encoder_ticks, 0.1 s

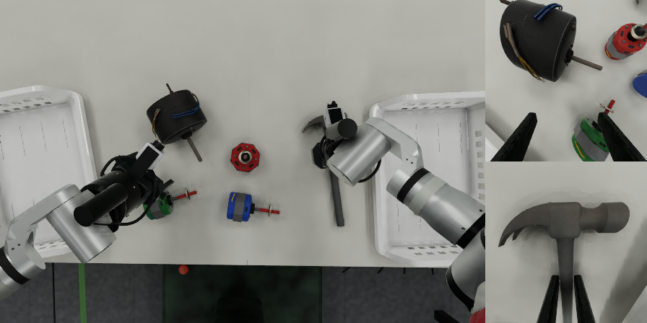R joints -56 -43 70 -70 -58 56 -52, 333 -217 22, 0 -1 -100, 16 -99 1, 20. L joints -20 59 -42 -113 32 47 73, 282 213 102, 33 -25 -91, -61 -79 0, 89. Camera 303 -3 896, 1 1 -100, 2 -100 -1
1408,1555,2841,1253,1386,2689,1455,20,1822,2721,1571,762,2411,2579,2879,89

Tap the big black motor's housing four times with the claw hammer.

1410,1561,2844,1261,1388,2691,1456,50,1822,2721,1571,762,2411,2580,2879,89
